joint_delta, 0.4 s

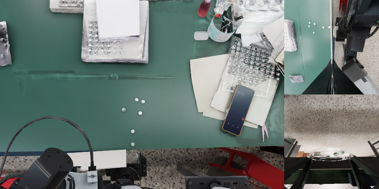R joints 87 115 54 -27 32 -94, 105 57 -43, 53 1 -85, -2 100 0, 92. L joints -41 45 63 -91 2 48, 88 168 207, 21 -23 -95, -98 -4 -21, 1. Camera 144 2 797, 23 0 -97, -1 -100 0

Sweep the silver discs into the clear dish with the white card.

R500482471513500498495 L644618562568562685499
